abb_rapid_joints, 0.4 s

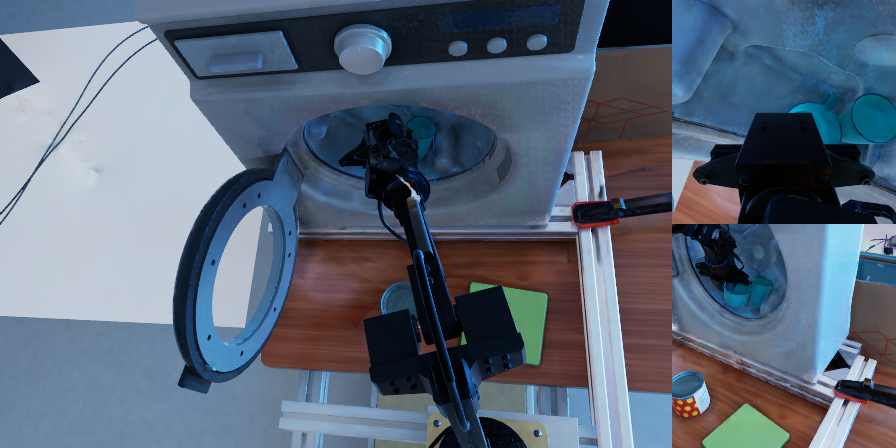R joints 17 9 18 25 29 -19, 370 151 157, 47 35 -81, 35 -92 -19, 9. Camera -1 -2 824, 36 26 -90, 11 -97 -23
MoveAbsJ [17.0,9.4,18.1,24.7,29.2,-18.6], vmax, fine, tool0;
g_MoveTo 9.2;

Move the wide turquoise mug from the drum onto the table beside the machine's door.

MoveAbsJ [16.2,4.8,17.1,29.1,38.4,-30.2], vmax, fine, tool0;
g_MoveTo 0.0;
